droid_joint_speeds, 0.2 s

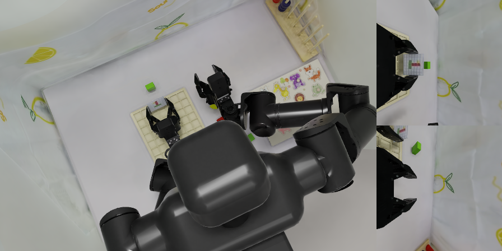R joints -5 -46 71 -113 -51 -4 -61, 337 -129 120, 82 2 -58, 3 -100 0, 58. L joints 26 10 -36 -88 8 -9 36, 312 65 64, 91 1 -42, 1 -100 0, 62. Camera 151 21 1453, 4 -2 -100, -42 -91 0

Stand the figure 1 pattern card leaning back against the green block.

[0.00, 0.00, 0.00, 0.00, 0.00, 0.00, 0.00, 0.46, -0.68, -0.12, -0.33, 1.12, 0.20, -0.80, 0.19, 0.48]
